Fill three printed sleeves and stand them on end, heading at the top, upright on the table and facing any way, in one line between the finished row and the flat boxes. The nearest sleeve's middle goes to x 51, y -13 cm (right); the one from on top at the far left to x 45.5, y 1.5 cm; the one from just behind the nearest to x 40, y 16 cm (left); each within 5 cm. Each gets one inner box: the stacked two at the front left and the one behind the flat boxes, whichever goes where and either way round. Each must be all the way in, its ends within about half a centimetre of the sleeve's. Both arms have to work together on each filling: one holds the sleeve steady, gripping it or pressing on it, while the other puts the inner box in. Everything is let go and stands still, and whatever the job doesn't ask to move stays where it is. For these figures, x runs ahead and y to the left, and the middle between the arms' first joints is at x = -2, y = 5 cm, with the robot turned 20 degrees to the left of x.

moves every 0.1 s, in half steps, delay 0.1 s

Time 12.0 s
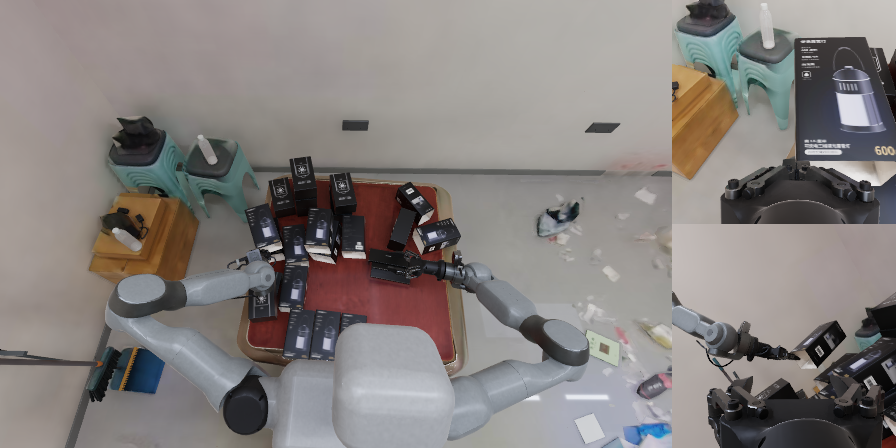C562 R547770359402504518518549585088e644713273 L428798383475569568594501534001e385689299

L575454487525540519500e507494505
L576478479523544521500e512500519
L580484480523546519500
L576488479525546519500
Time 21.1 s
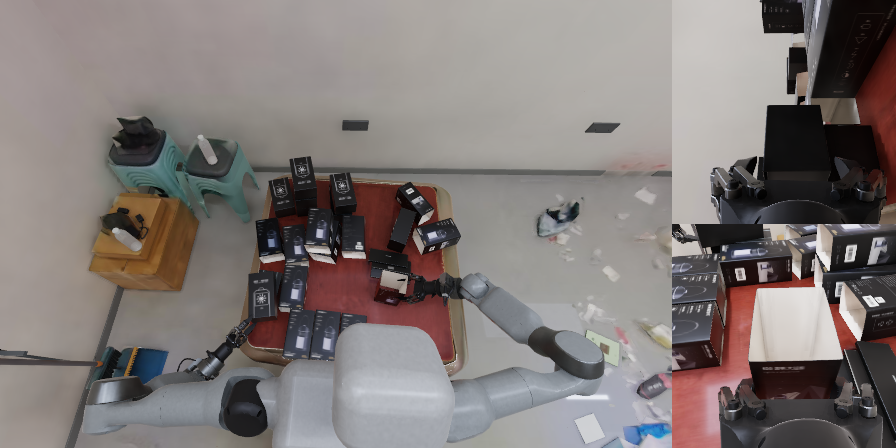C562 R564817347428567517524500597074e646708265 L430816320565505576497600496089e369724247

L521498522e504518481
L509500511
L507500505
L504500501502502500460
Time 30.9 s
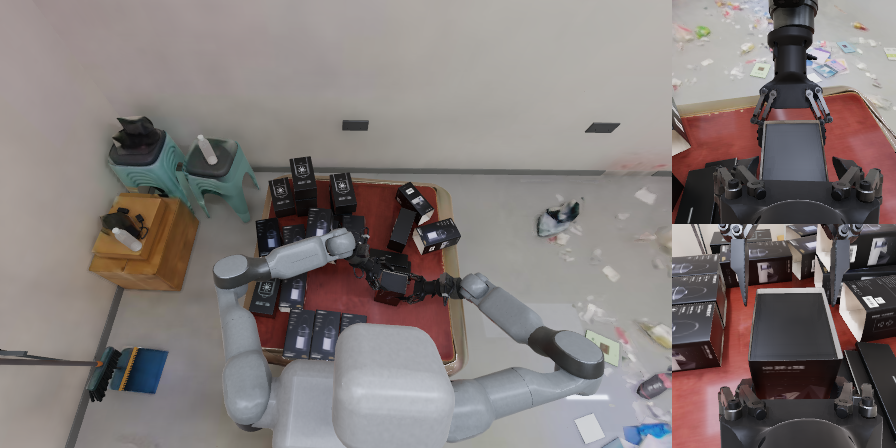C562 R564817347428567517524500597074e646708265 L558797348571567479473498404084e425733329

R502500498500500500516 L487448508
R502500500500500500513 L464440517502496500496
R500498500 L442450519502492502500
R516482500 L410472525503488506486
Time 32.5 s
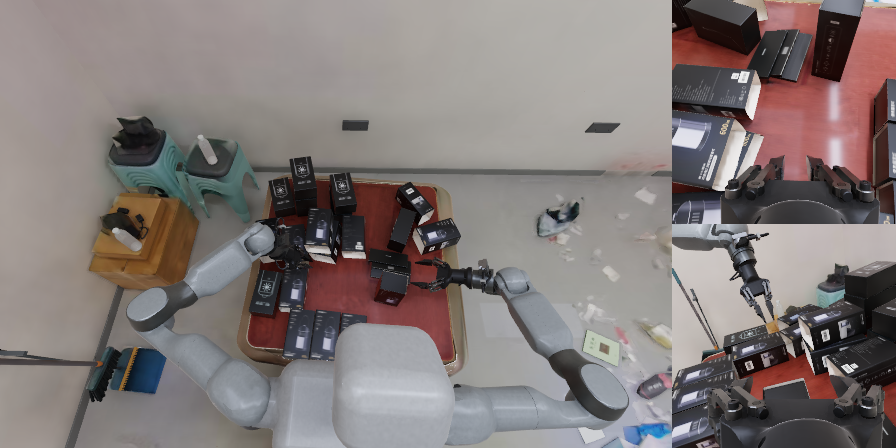C562 R570775350410536524533523591088e649709248 L480800366556582505510499400024e383720298

R472466516481508543500 L393572527499482510490
R477476511486504534500 L398570525499484510490
R483486506489502524500 L406564526499484510494e494522481
R488494503494500513500 L428548521499488508491e496520486
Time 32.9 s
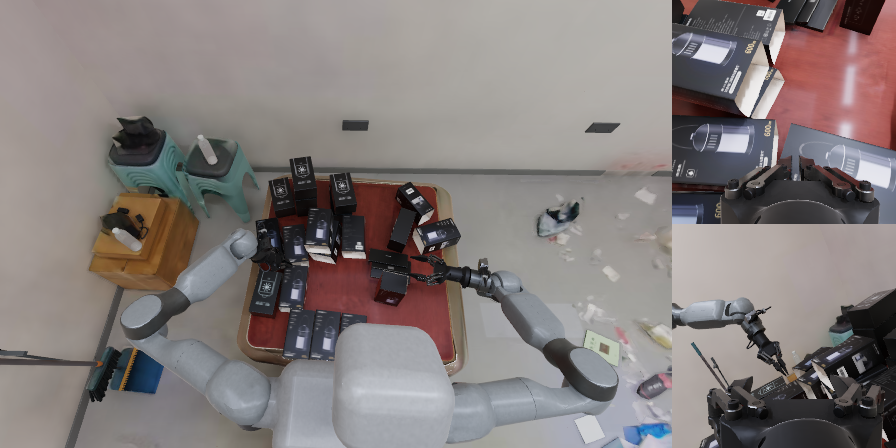C562 R566767354404512526529542586088e648708255 L459815370549586510521499402007e380721292

R494498501499500506500 L448534517500490504495
L471516514
L485508508
L497500506
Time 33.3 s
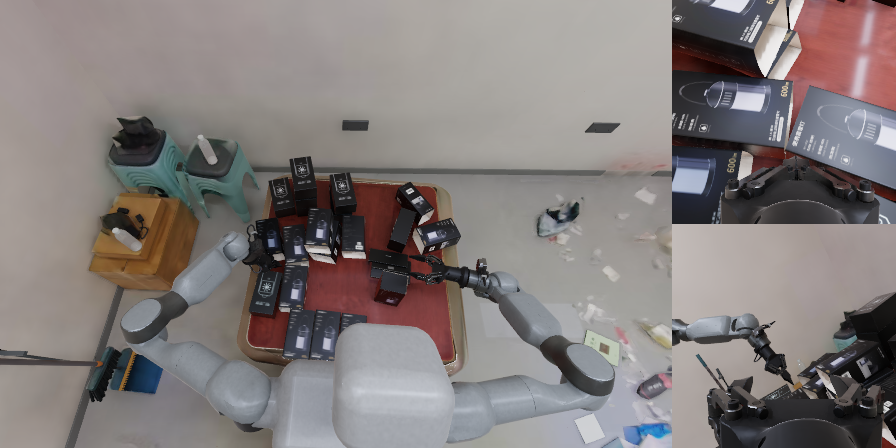C562 R565766354404509526528545585088e648709257 L450821372546588512526499403000e379723290

L499500504
L499500504
L499498504
L499498506
L499498506
L499498504
L500498504
L500498504
L500498504
L500498504
L500498504
L499498504
L499500504
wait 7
L502524498
L502548498
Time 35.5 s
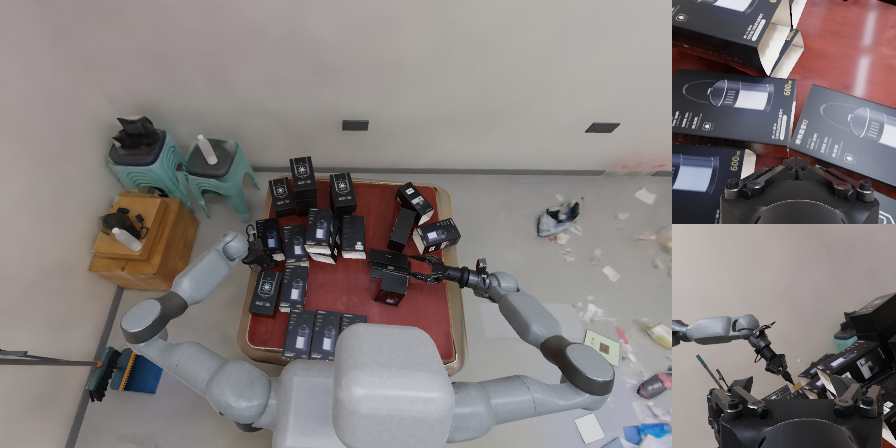C562 R565766354404509527527545585088e648709257 L449822373546588513527501404000e379724291

L513544492
L524526495
L549510506
L566504512
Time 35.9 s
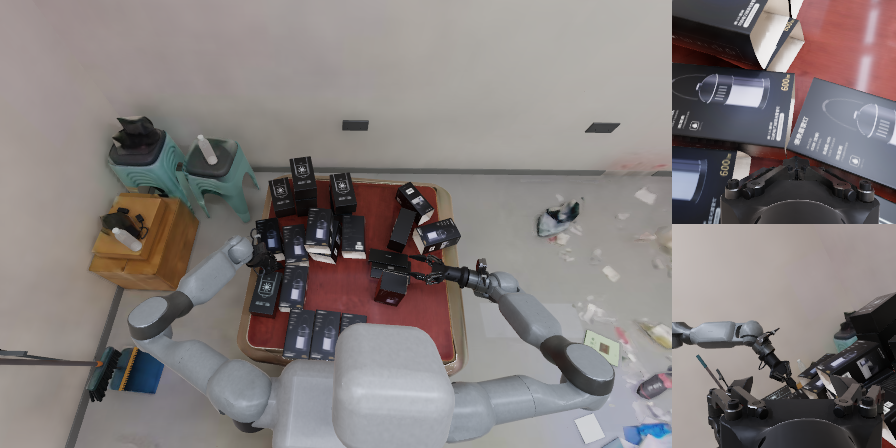C562 R565766354404509527527545585088e648709257 L453829373546588513527501404000e381727293

L576498513
L574498511
L575498503
L576498499
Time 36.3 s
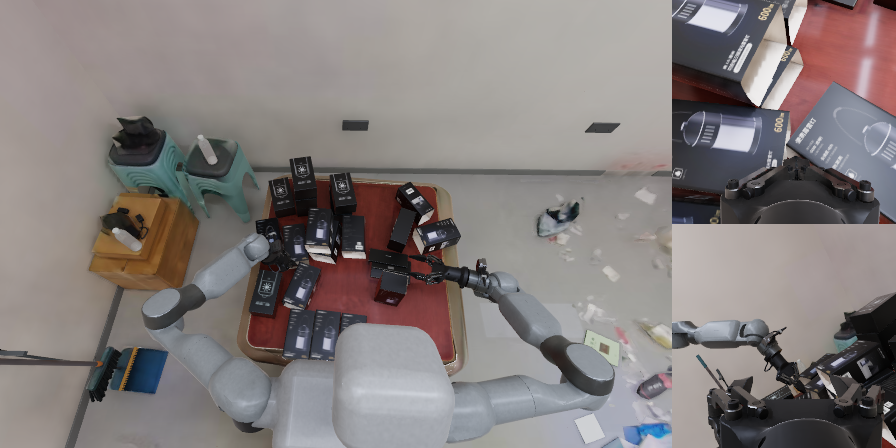C562 R565766354404509527527545585088e648709257 L467829376546588513527501404000e387730300

L575498491
L575498487
L574500479
L573500475
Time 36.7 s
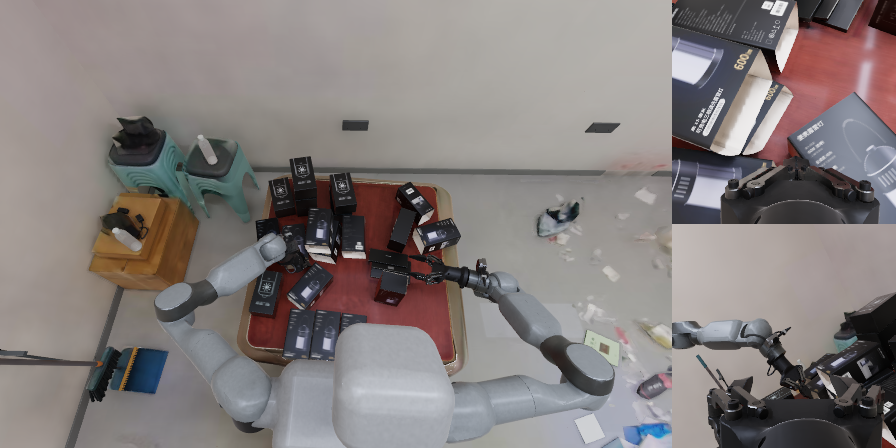C562 R565766354404509527527545585088e648709257 L482829375546588513527501404000e392733305

L557498475
L544494479
L509474493498498500514
L488454501498498498505
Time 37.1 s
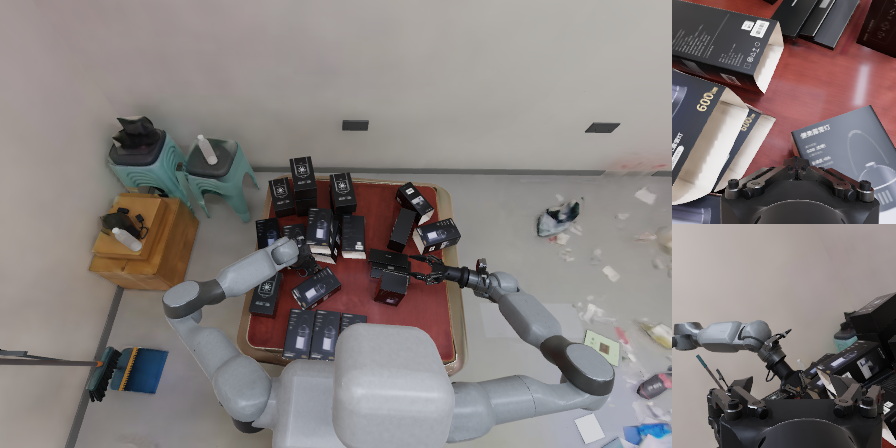C562 R565766354404509527527545585088e648709257 L492828371546588513527500404001e394735307

L452456484501488496505e451462460
L430470456503480494500e428464426
L414490420503478494508
L414492408503476490508
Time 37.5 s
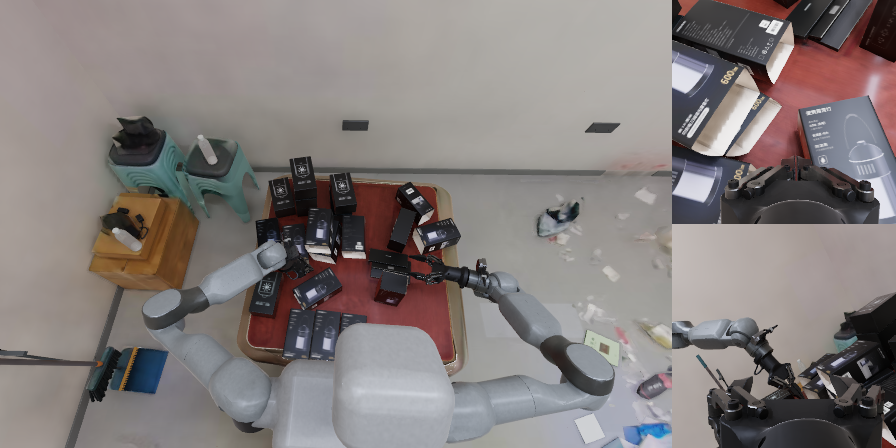C562 R565766354404509527527545585088e648709257 L480821367547586520538501407005e384729296

L411494400503474490512
L412494404503472492508
L427504414501478492509
L439516427503482494506
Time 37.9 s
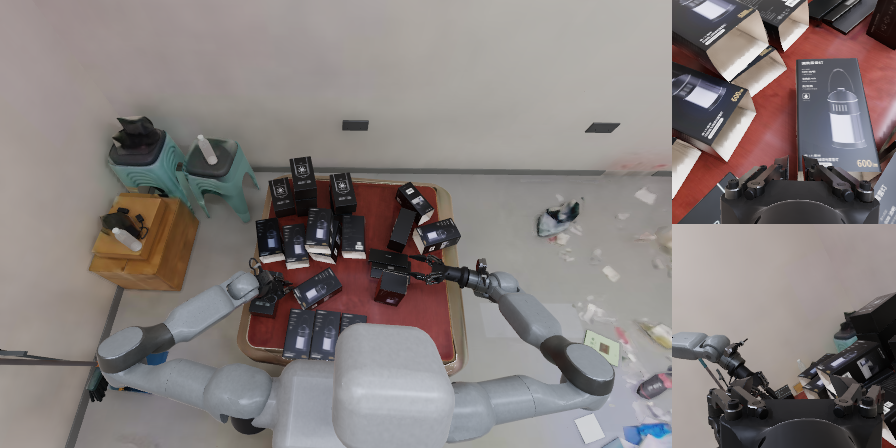C562 R565766354404509527527545585088e648709257 L461820350548582532555501417018e371720271

L469524458501490496500
L491528479
L502514498
L500506496
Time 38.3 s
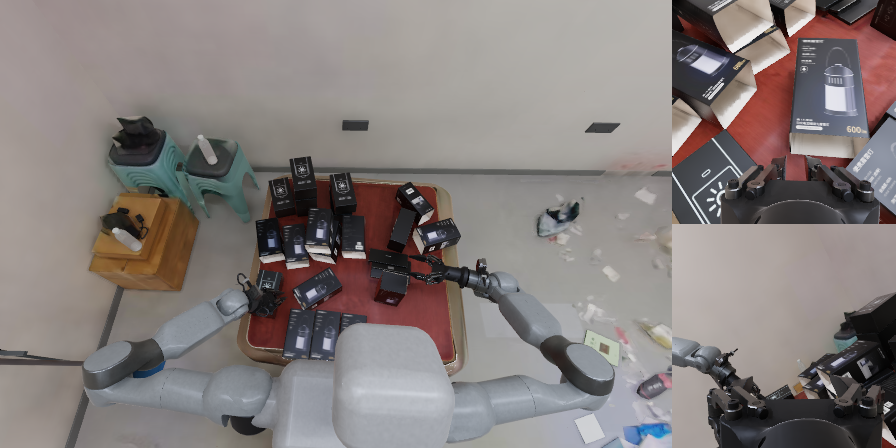C562 R565766354404509527527545585088e648709257 L455824343548580536560500420022e369716263

hold
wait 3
L507502509498506500500
L513502521498514502500
L516510530502512502500
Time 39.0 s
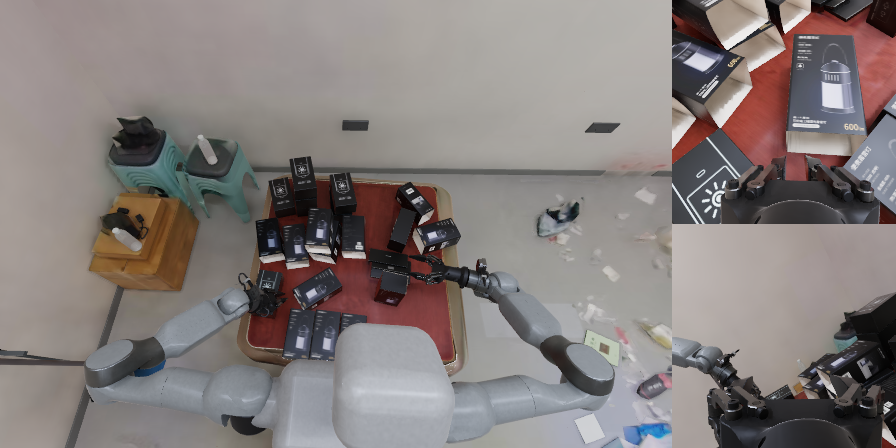C562 R565766354404509527527545585088e648709257 L457825343549581533558499418022e369717264

L518520530
L523534521
L522542517
L522544513
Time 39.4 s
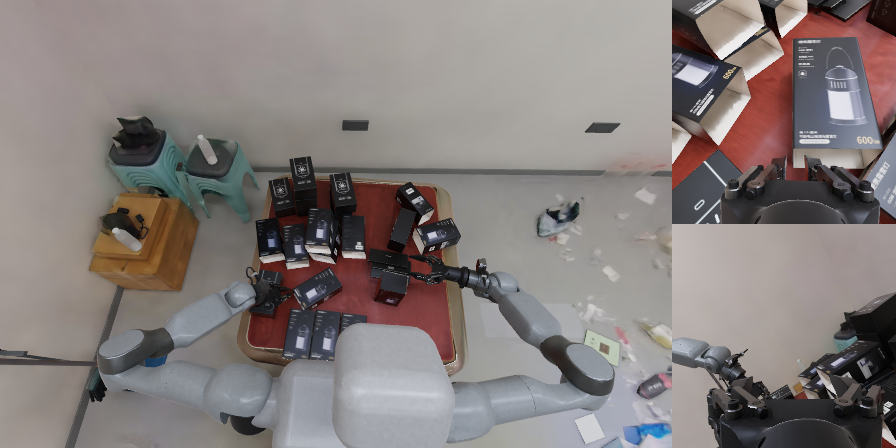C562 R565766354404509527527545585088e648709257 L461829348550580533554501416022e372722271

L520542516
L516534514
L510526513
L503516510
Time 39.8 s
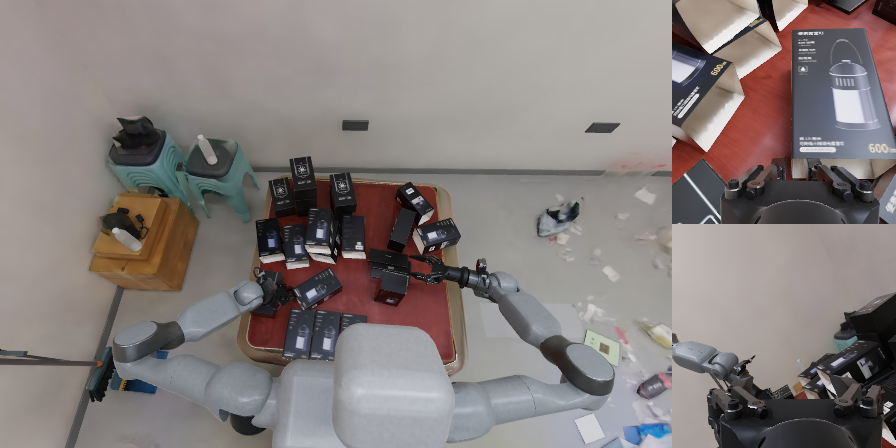C562 R565766354404509527527545585088e648709257 L465837351550580533554501416022e374727277

L502508504
L500504502500500500478
L500502500500502500478
L500500500500502500488
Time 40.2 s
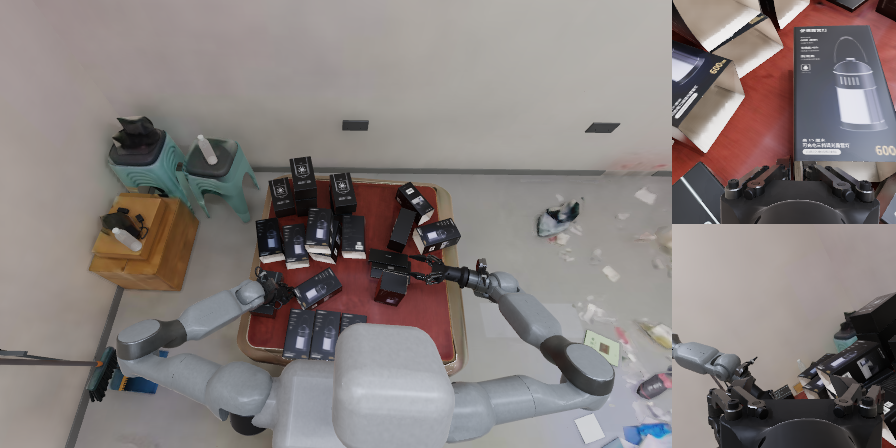C562 R565766354404509527527545585088e648709257 L466838352550580533554501416007e375729279

hold
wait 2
L497480512
L497458527
L504422536503498496500
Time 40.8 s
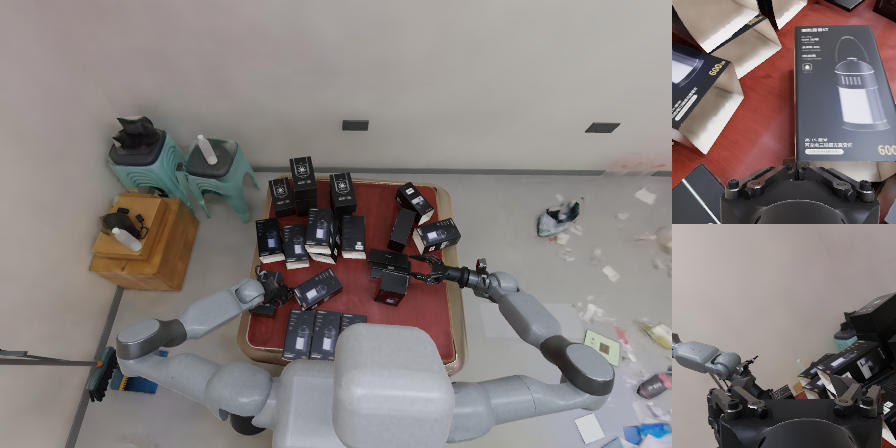C562 R565766354404509527527545585088e648709257 L466836353550581531553500415001e375728278

L508402533503498494500
L524392529514498480500
L538388528526496467500
L540400517530496462500
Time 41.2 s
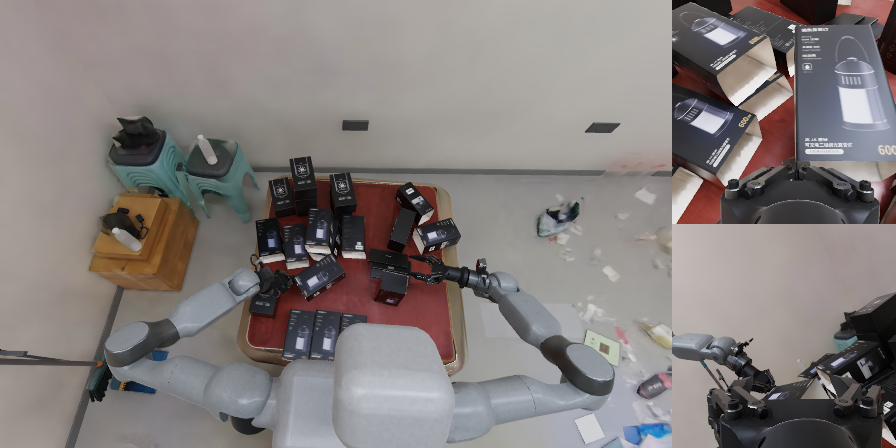C562 R565766354404509527527545585088e648709257 L470816360558572538555500416001e373723275

L549404518534498462500
L555420519541498471500
L557432521546496478500
R471502508 L566442516547496486500e509538509
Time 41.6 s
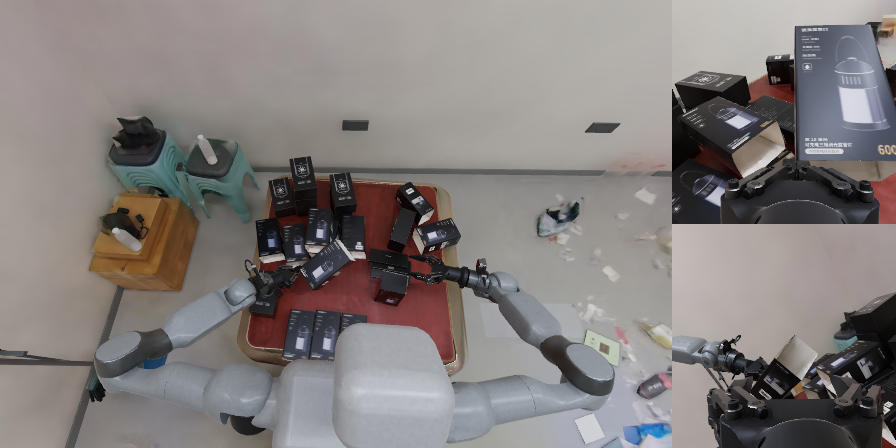C562 R565766354404509527527545585088e648709258 L479797365571543556558511419001e371722270

R441504515 L569448518549494492500e514554518
R423504515 L571442520551490492500
R421504516 L567446518550488496500
R429504515 L560456513544488499500
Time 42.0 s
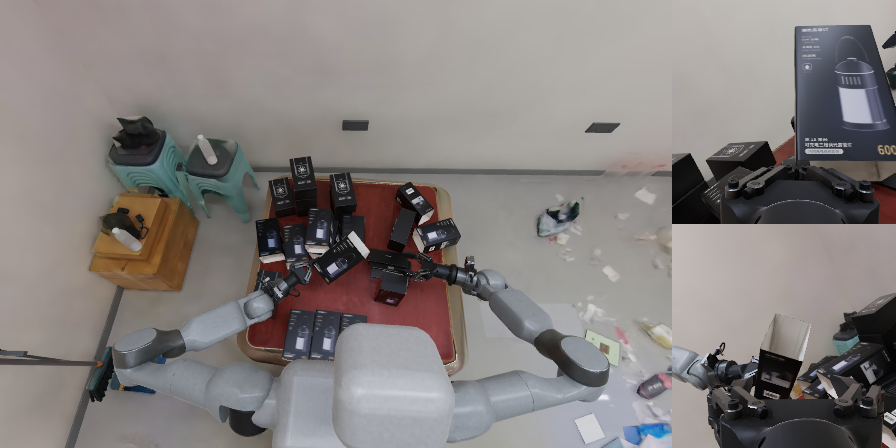C562 R554767358404509527528545585088e647708263 L493785371568514572564538433001e375732274

R435504512 L550464512536488500500
R459502509 L529478510524492499500
R476500503 L519486508516494500500
R492500503 L505496507506496501500
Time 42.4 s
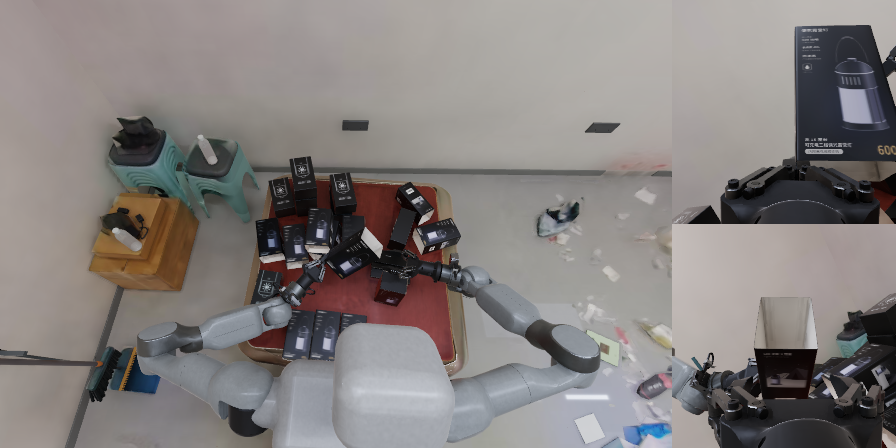C562 R543768360404509526527545585088e645708269 L502778373563495578568552448001e380742281

hold
Le501506492
L496498502e501506492
hold
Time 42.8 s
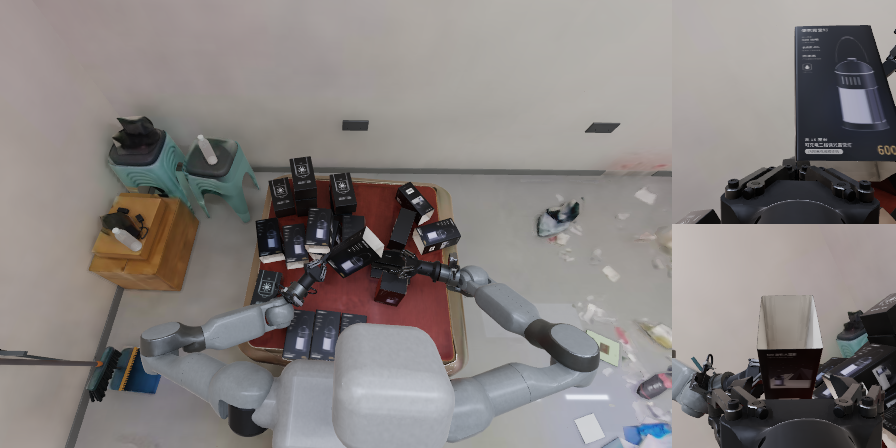C562 R543768360404509526527545585089e645708269 L503778373562495578568553449001e381744281

hold
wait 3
R482500500
R464502500
R450502502
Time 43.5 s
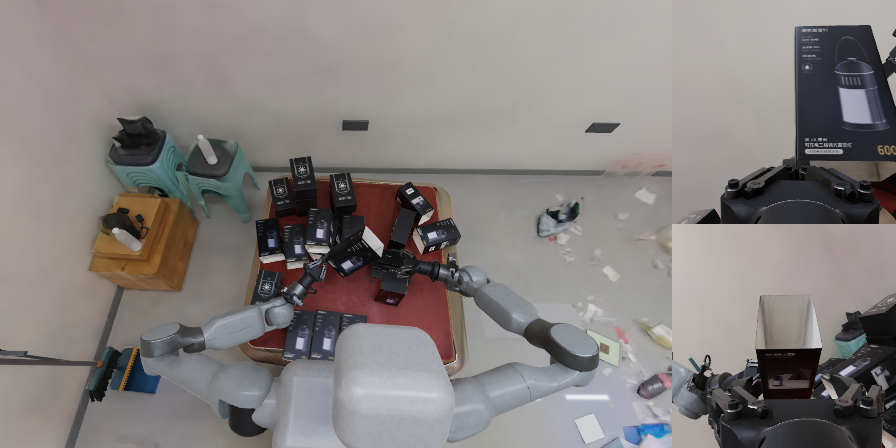C562 R541768360404509527528545585089e645708270 L502778374562494578568553450001e381744280

R447504509
R449504510
R451504510
R463504509
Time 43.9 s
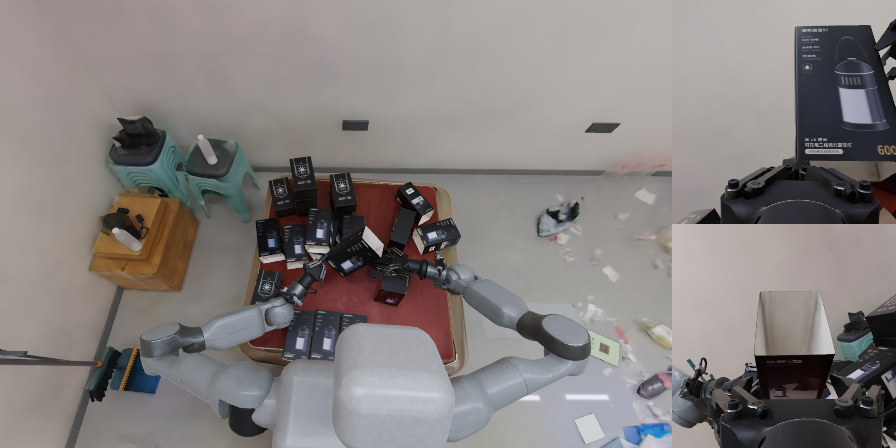C562 R531769363404509527528545585089e643709276 L502778374562494578568553450001e381744280

R473504507
R487504506
R494502503
R498502502498500500460
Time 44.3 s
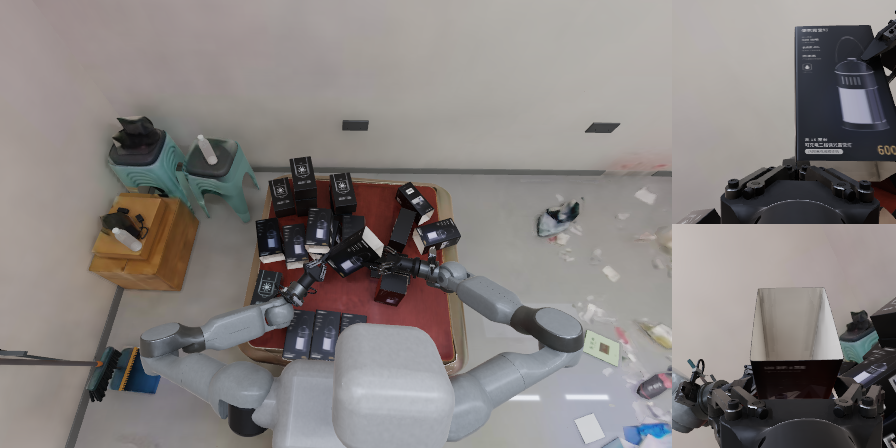C562 R526769364404508526527545585089e641709280 L502778374562494578568553450001e381744280

R500500502498500500460
R500500500500500500460
R500500500500500500460
R500500500500500500460
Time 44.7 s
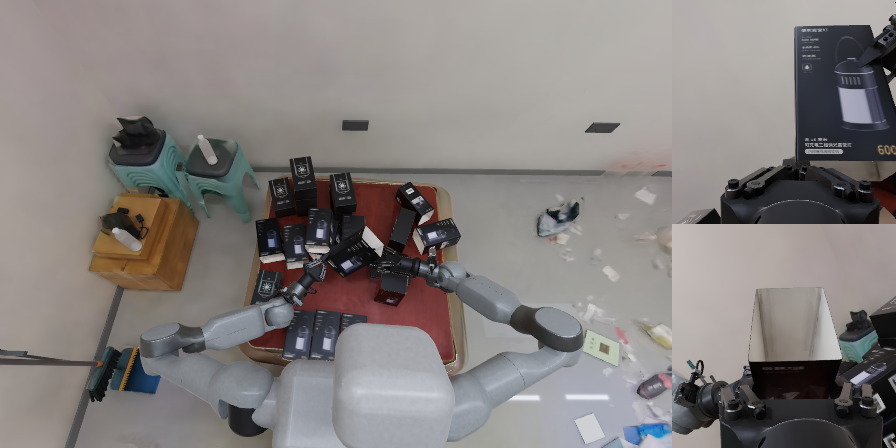C562 R526769364404508526527545585074e641709280 L502778374562494578568553450001e381744280

R500500500500500500460
L502500500500500500525
L502500500500500500525
L502500500500500500519
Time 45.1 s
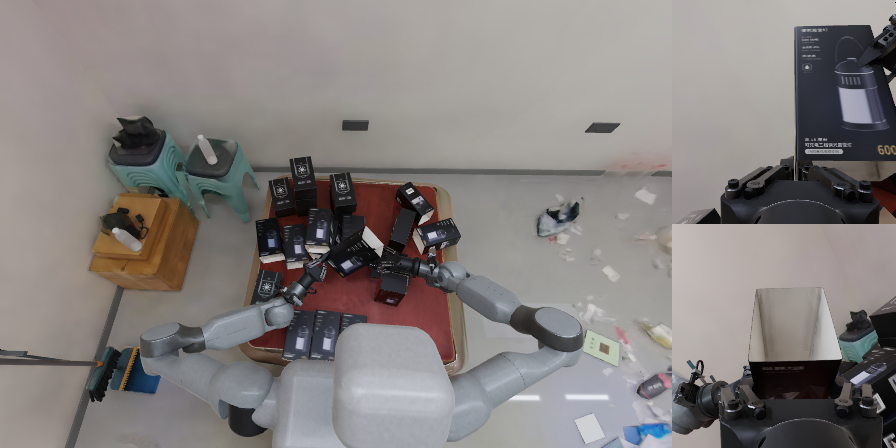C562 R526769364404508526527545585074e641709280 L502778374562494578568553450013e381744280

L500500500502500500505
hold
hold
hold
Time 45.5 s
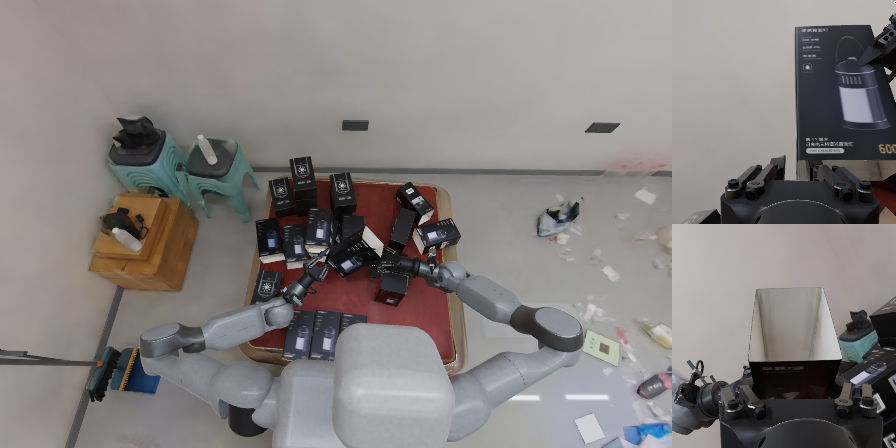C562 R526769364404508526527545585074e641709280 L502778374562494578568554450025e381744280

L482504472
L463506446
R504500500 L443516432
R506500497502500498490 L437518431499502504500
R539490489507498479490 L427524445505508526510
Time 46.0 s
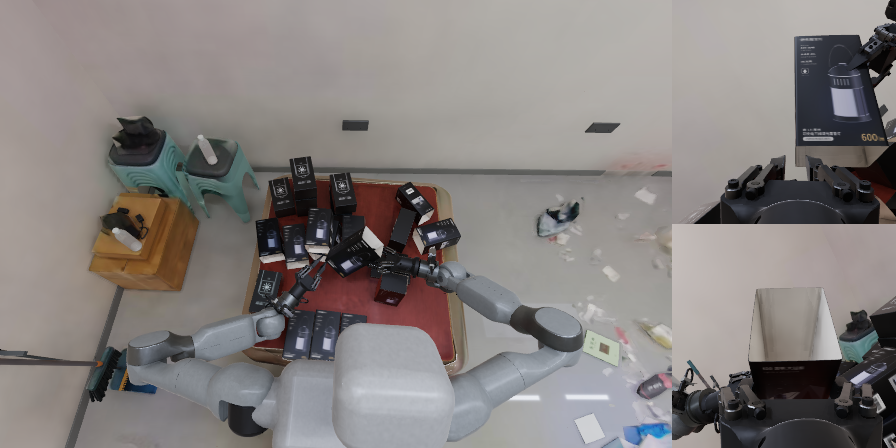C562 R526769364404509526527545585074e641709279 L493779363562493578568554450025e376737273

R570480483514496464490 L420520459513514543510
R601460490521494459490 L414516470518520550518
R613460484521492455490 L414516472520522552513
R623462485519494461490 L409518477525524553518
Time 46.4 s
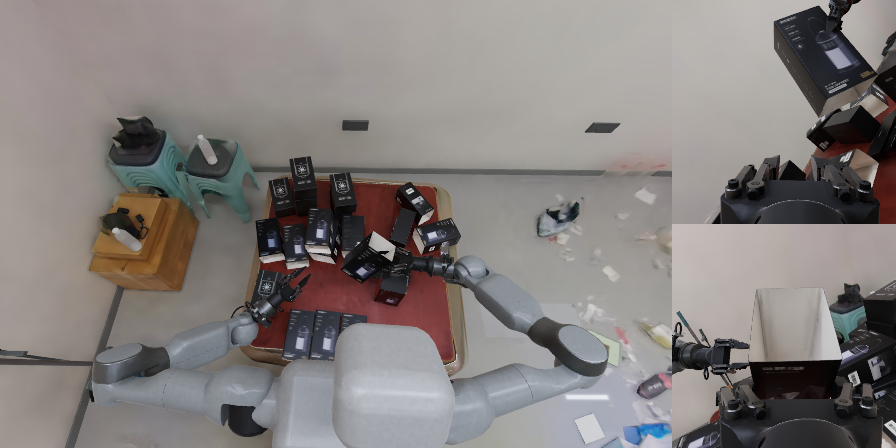C562 R541768359408533522532530590074e646704266 L477784354572506569541576450041e369719262

R625466481518494468490 L410518477527526553512
R629480482513496474490 L407518481528526551518
R631484482509496479490 L409518479530530549513
R634494479509496479490 L405518481532532548518
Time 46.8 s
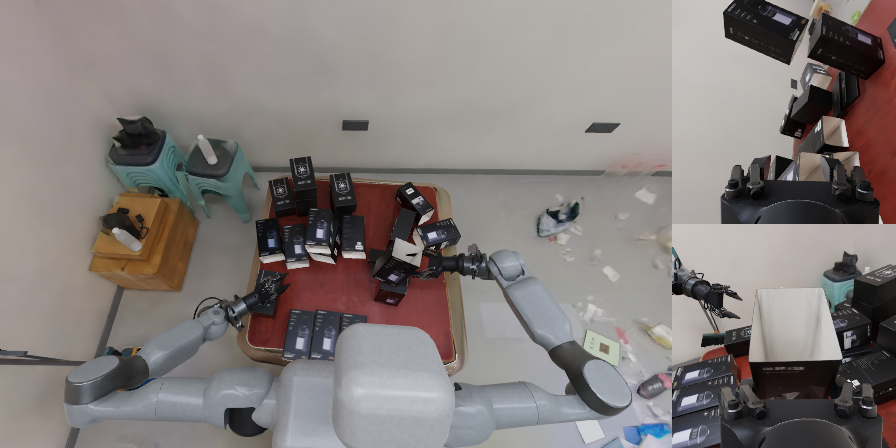C562 R565765352417552519530513595074e649706250 L460788347580522555498593464061e368705253

R634494479510496481490 L403516484534532546512e504456485
R626500478508496483490 L407520481531532542516e503464494
R621506481508496483490 L410528473529532539511
R593534485504496487490 L417542464524524527511
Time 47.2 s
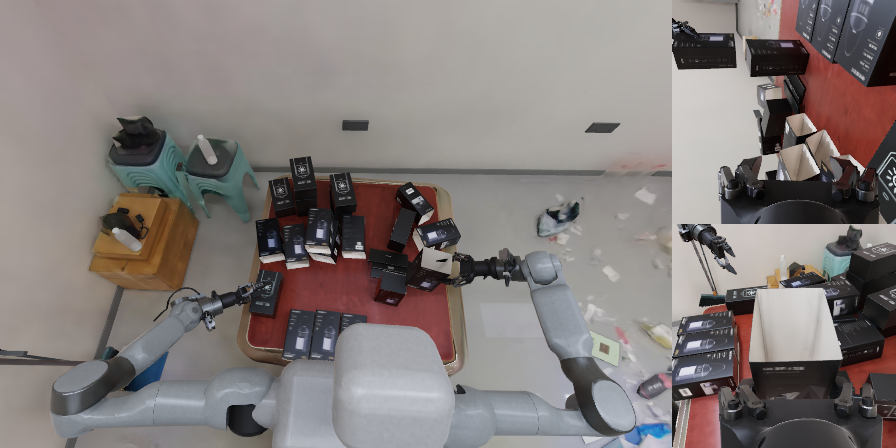C562 R591766347424563517525504597074e649710242 L442792342583537541462592493081e368698250

R567558490503498490490 L420558455517516520506
R535598490499500494490 L428580440505508511500
R511620495 L436588435
R501636488 L453602443
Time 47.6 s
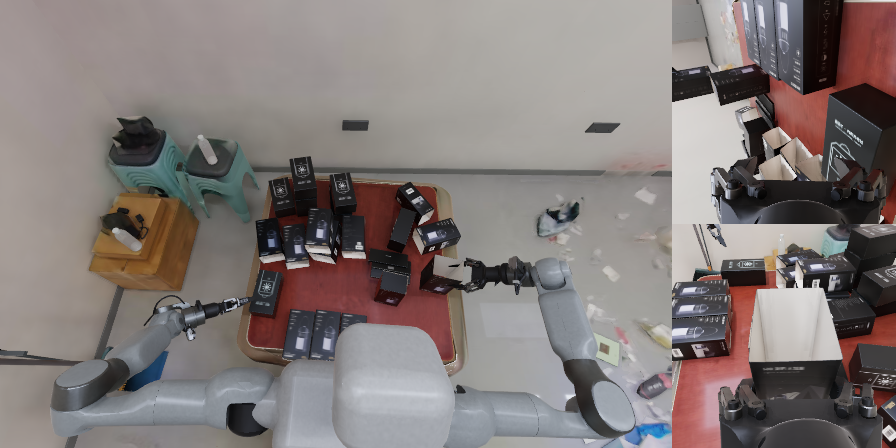C562 R603779346427566519524498597074e649710242 L428804331583543536452587508089e368699251

R497640488494500499490 L463608460
R495630491494498499490 L482566482
R495620489494498499490 L489526493
R499592490 L494504503
